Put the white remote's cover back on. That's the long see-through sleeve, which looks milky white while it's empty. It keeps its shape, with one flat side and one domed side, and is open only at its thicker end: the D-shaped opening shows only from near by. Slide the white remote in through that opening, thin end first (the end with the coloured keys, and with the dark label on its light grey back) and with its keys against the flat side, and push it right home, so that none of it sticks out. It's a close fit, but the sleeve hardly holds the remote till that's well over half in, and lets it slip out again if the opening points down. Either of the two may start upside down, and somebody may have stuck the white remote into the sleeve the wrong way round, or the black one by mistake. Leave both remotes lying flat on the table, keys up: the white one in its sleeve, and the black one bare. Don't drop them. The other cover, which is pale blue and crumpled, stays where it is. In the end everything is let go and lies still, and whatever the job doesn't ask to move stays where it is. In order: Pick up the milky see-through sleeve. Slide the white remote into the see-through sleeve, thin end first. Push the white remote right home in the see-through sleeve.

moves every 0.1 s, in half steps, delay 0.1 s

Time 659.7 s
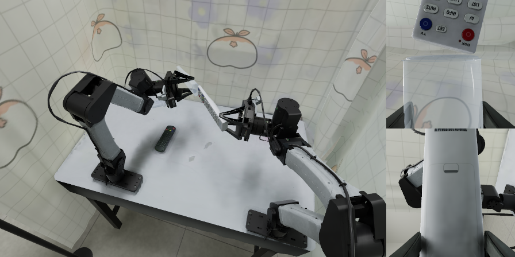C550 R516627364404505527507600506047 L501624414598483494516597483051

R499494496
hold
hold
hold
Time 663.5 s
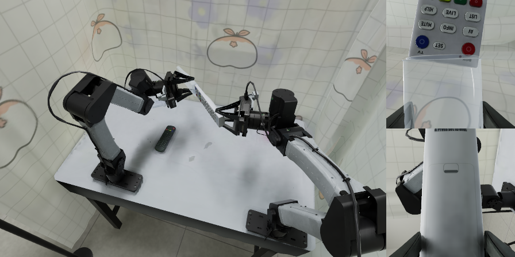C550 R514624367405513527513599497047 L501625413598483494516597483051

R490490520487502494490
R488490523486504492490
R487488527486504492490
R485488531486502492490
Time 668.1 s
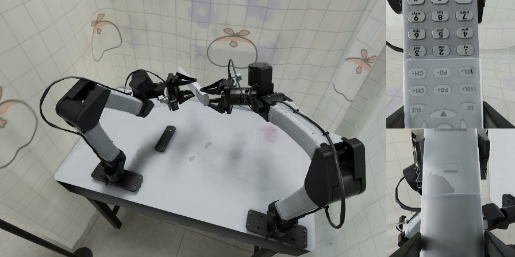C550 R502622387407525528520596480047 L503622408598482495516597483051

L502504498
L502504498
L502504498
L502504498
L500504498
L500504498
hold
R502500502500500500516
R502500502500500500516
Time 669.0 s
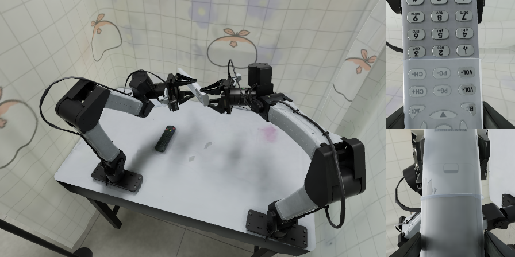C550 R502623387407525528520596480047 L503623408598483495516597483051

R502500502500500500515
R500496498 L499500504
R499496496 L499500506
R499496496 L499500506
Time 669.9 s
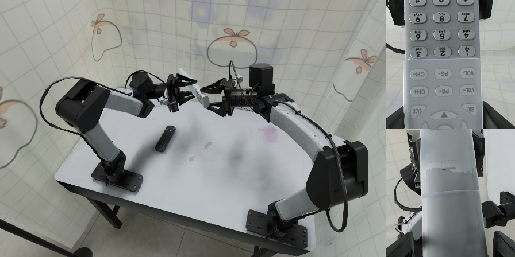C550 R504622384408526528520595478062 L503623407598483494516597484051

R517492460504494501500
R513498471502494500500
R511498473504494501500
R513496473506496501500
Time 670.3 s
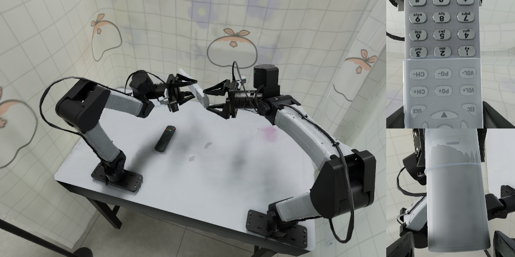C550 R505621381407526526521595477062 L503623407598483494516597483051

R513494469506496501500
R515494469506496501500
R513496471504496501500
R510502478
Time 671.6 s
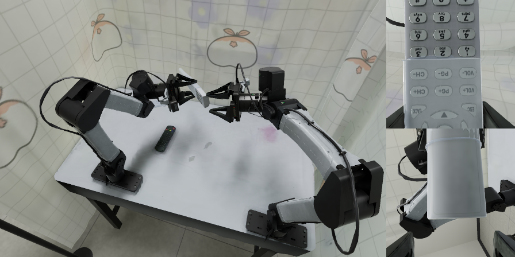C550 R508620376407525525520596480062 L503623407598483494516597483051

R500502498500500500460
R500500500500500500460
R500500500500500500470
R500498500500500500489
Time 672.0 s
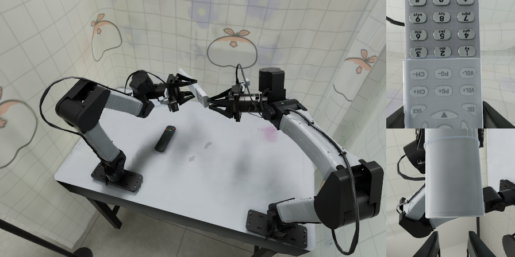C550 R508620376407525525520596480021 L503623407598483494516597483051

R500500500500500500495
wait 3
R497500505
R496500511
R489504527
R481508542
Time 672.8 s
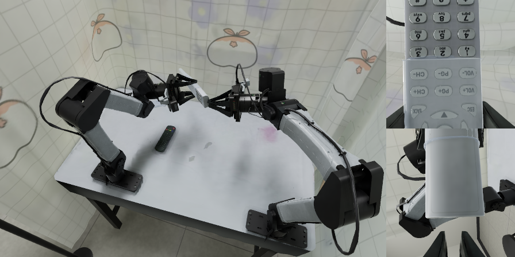C550 R507620376406525525520596480013 L503623407598483494516597483051

R472512558
R471506562
R477498551
R476498545
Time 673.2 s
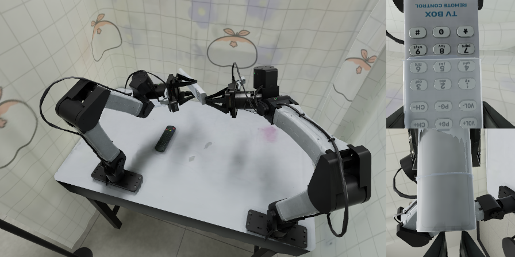C550 R506623383407525525520596479013 L503623408598483494516597483051

R475496541
R475498543
R480498534
R481496530
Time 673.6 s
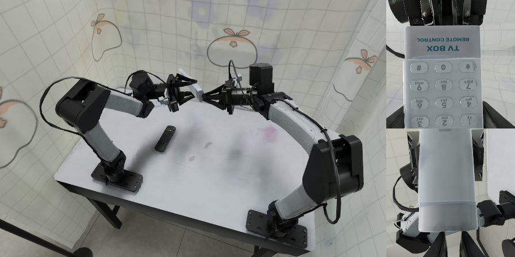C550 R504624388406525524520596480013 L503623408598483494516597483051

R481494530
R480496532
R480498532
R479498530
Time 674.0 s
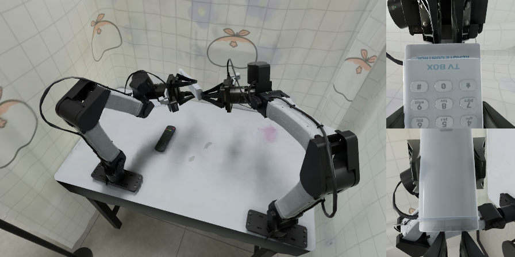C550 R502625391406525524520596480013 L503623408598483494516597483051

R479498530
R483496528
R486496523
R487494519
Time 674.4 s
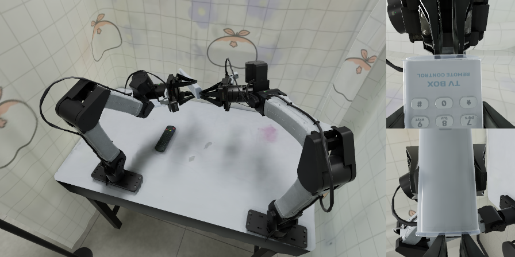C550 R501625392406525524520596480013 L503623408598483494516597483051

R487494519
R487494517
R487494517
R490496514
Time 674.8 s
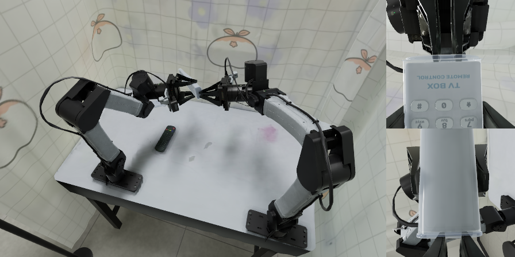C550 R501625393406525524520596480013 L503623408598483495516597483051

R494500511
R498502511
R499502508 L501500496
R499504506 L501500496
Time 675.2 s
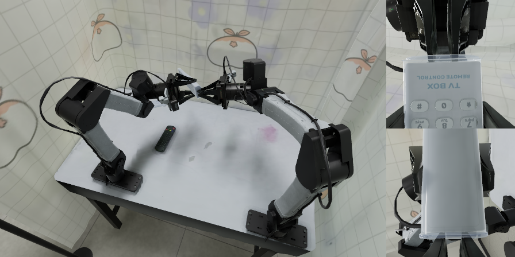C550 R500624394406525524520596479013 L502623409598482497517597483051

R501504506 L501500494
R501504504 L503500493
R501504504 L503500493
R501502504 L503500493
R501504504 L503500493
R501504504 L503500493
R501502504 L501500494
R501502504 L501500494
R501502504 L501500494
R501502504 L501500494
R511496482 L504502497
R521490460 L506502499498504502490
R530488444 L518514509491502508490
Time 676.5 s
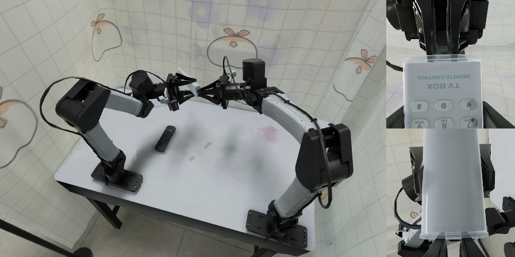C550 R500625394406525525520596479013 L503623409598483497516597483051

R536482428 L528520521484498511490
R529482436502494502500 L537532546478490514490
R523486447503490504500 L543538565475480519490
R519494460501490504500 L532528563482478513490
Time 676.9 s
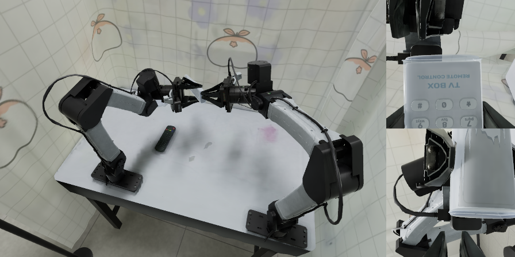C550 R503623389408527529521595479013 L509630408599493489504595469051

R517498462499490504500 L532530563486476515490
R517496460499488504500 L537540566483474519490
R515492459501488504500 L530536562487474517490
R516490456501486504500 L529544558490474520490
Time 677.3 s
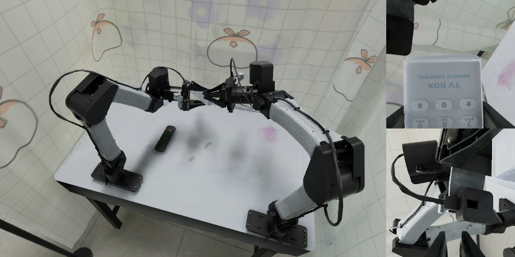C550 R504623390409528530522595478013 L516639412599504491492589456051

R516486454501486506500 L531552557487476527490
R514484457503486506500 L526542552492478522490
R512482455503484508500 L523548549494478523490
R514482455503484508500 L523560545491478530490
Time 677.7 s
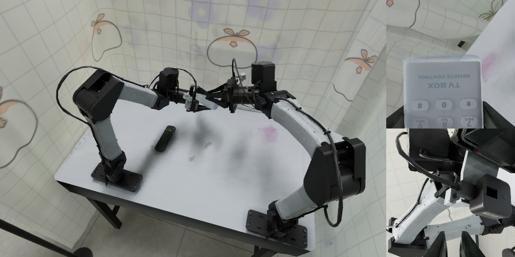C550 R506624390410529531523595478013 L521650415598519492480581445051

R512482455501484508500 L518548541494480523490
R512482453501484508500 L515554538495482527490
R511482451501484508500 L514564534492482534490
R515480450501484508500 L513578526491486540490
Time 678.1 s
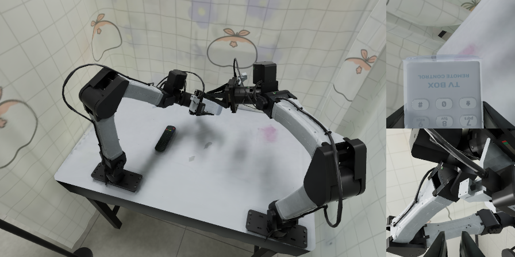C550 R507624390410529532523595478013 L525659415594532490469571437051

R515480450501484508500 L510584521494488544490
R515480450503482508500 L503580516496490545490
R513480451503482508500 L498574513498492545490
R513476451504482509500 L491572508500496545490
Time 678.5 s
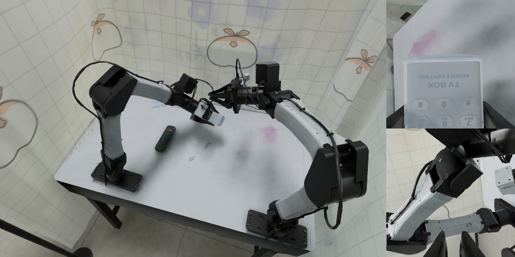C550 R510624389410530531523594476013 L526676410581556482450549429051

R514472453506484509500 L486572503500498545490
R513472451504484509500 L479568498501500547490
R511474451504484509500 L475566495501502547490
R511474451504482509500 L468560492502506546490
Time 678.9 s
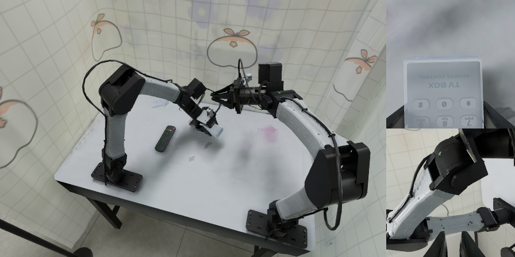C550 R511624389410530532523594477013 L524686404566570473438530428051

R513474451504482509500 L464556490502508546490
R512472453506482509500 L462550491502510544490
R510468453506484511500 L465544496505510538490
R507466452508484511500 L468536504507508529490
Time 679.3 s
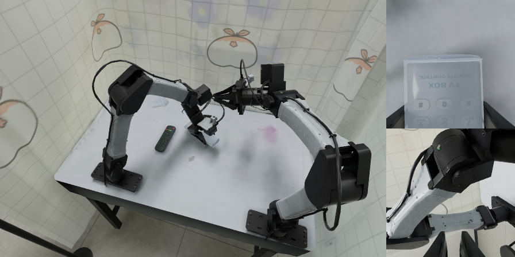C550 R513624388410530531523594476013 L519694396543582463427507432051

R505466452506484511500 L473536509508506523490
R506470454506484511500 L476534515508504521490
R504474457504484509500 L478534514508502519490
R504474457504484509500 L479532516507502517490
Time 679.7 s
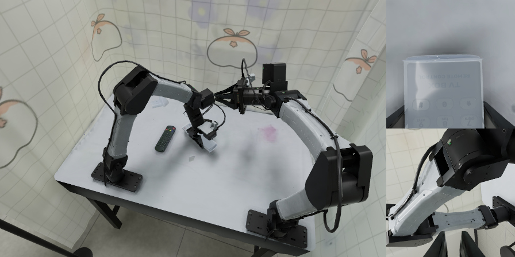C550 R514623388410530531523595477013 L517697393535585460424501435051

R502474455504484509500 L481526518508500513490
R502472457506484511500 L484528521508500511490
R501476459504484509500 L484530521508500509490
R498490468499486508500 L483534519508500509490
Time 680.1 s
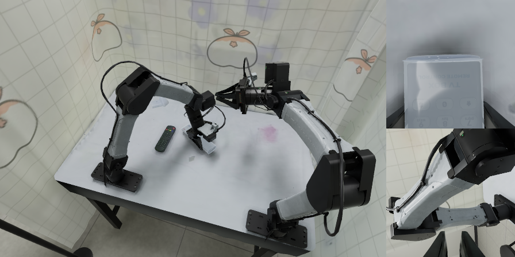C550 R515619384408527530522596481013 L516700392532586459424498436051

R496502480497490505500 L483532519508498509490
R498506488496494503500 L483528519508498509490
R499504494 L479526516506498511490
L479526516506498511490
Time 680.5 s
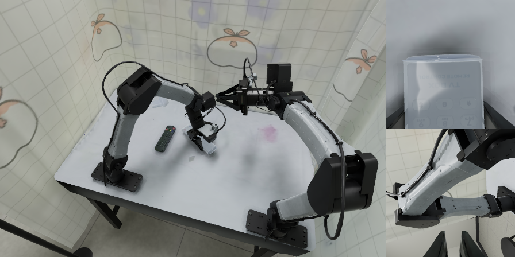C550 R514619382407525526520596481013 L517701393532586460423498436051

L479524516506498511490
L479524516506498511490
L480520514506498509490
L486514511505498505490
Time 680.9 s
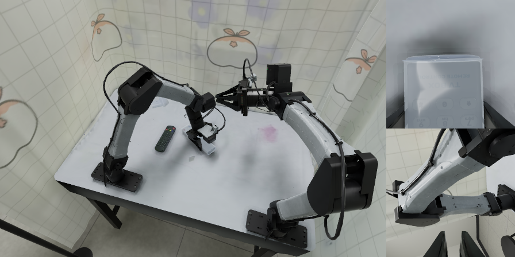C550 R514620381406525525520596480013 L516702394530587461423498436051

L489510504
L492506501
L492506501
L492506501
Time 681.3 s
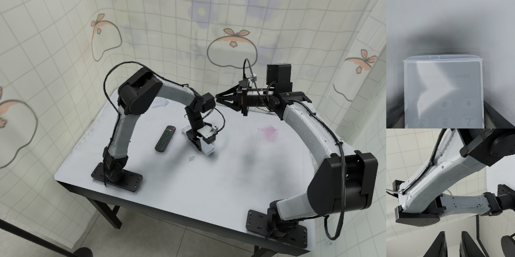C550 R514620381406525525520596480013 L515703394529588462423498436051

L492504501
L494502501
L496498503
L500496502
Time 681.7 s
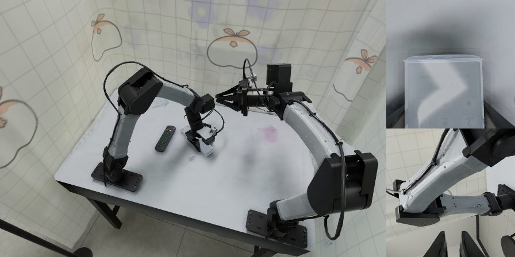C550 R514620381406525525520596480013 L514704394528589463423497436051

L502494502
L502494502
L502494502
L504494501
L504494499
L506494497
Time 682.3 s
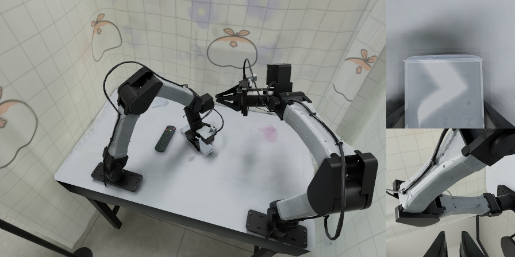C550 R514620382407525526520596480013 L513704395528589463424497435051

L506496497500502498524
L506496497498502498524
L506496499500502498520
L506496499
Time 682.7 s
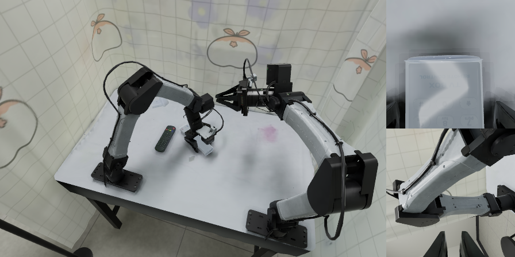C550 R514620382407525526520596480013 L513704395528588463424497435073

L506496501
L504496501
L503474506
L500450510
L499424516
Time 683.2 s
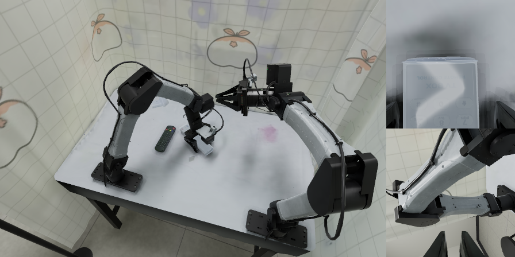C550 R514620382407525526520596480013 L513703394526588461424494436074

L498406525505500493500
L501404528508500490500
L503414526508500488500
L501446518506500491500
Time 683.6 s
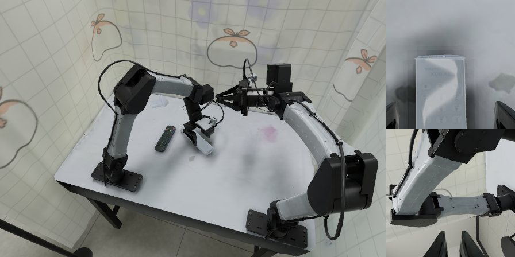C550 R514620382407525526520596480013 L512690396526588460424493436074

L502470512505500493500
L502482510505500495500
L501482508505500495500
L501482508505500495500
L501482508505500495500
L501484508505500495500
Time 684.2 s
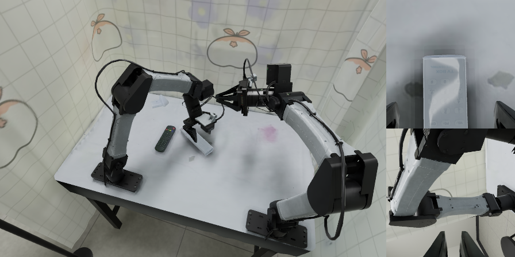C550 R514620382407525526520596480013 L512688397527588461424495436074

L501488508
L499494504
hold
hold
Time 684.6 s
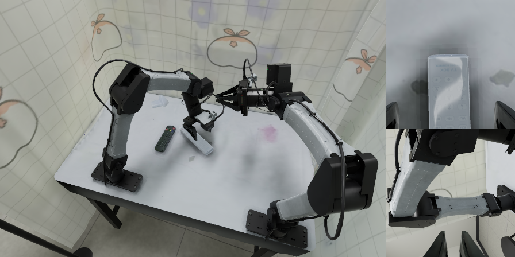C550 R514620382407525526520596480013 L512686397529588462424497436074

hold
hold
R500498500500500500540
R500500500500500500540
R500498500500500500540
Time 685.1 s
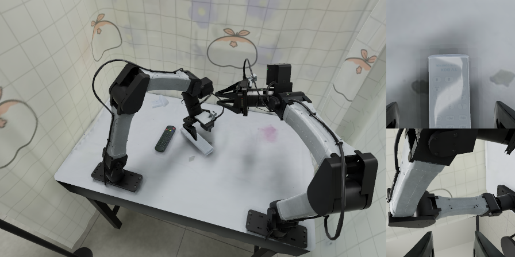C550 R514620382407525525520596480052 L512686397529588462423498436074

R500498500500500500523
R500498500500500500512
hold
hold
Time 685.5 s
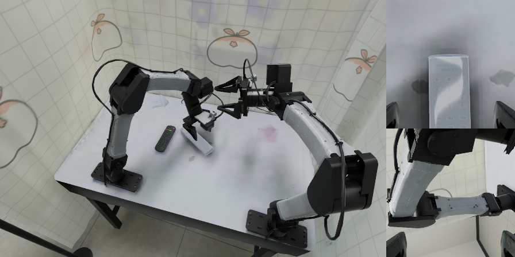C550 R514620382407525525520596480074 L512686397529588462424498436074

hold
hold
hold
hold
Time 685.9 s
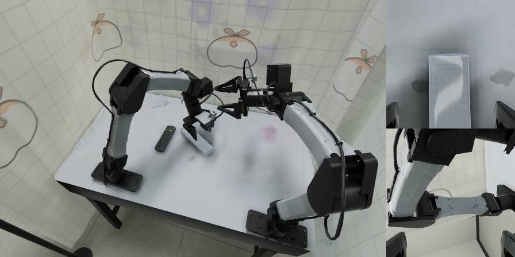C550 R514620382407525525521596480074 L512686398529588463424498436074

hold
hold
hold
hold
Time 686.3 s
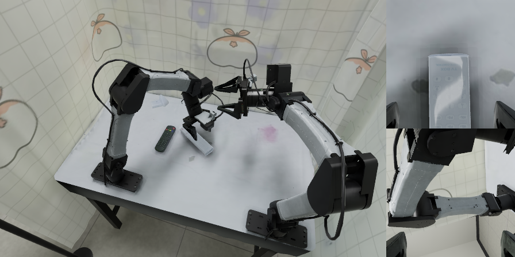C550 R514620382407525525521596480074 L512686397529588463424498436074

hold
hold
hold
hold
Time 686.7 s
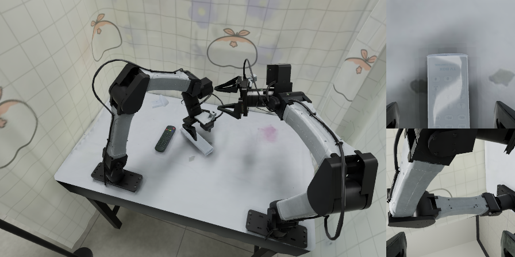C550 R514620382407525525521596480074 L512686397529588462424497436074

done
